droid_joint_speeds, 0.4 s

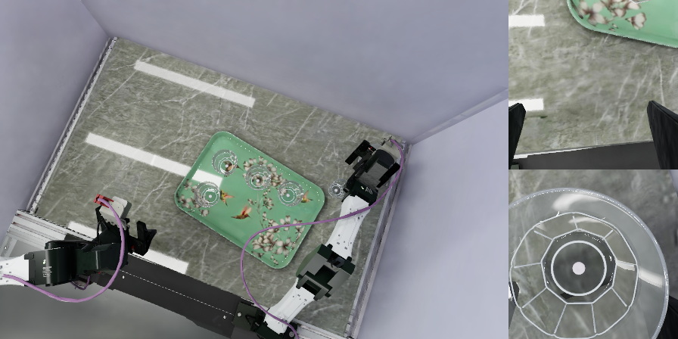R joints -13 141 114 -16 4 4, 611 -455 40, 71 -24 -67, -31 -95 1, 86. L joints -63 60 64 -62 -33 -57, 169 129 216, 68 -14 -71, 0 -98 20, 86. Camera 281 -163 1121, 16 6 -99, 35 -94 0

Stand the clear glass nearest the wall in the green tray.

[0.00, 0.07, 0.09, -0.02, 0.00, 0.02, 0.00, 0.00, 0.00, 0.00, 0.00, 0.00, 0.00, 0.00]
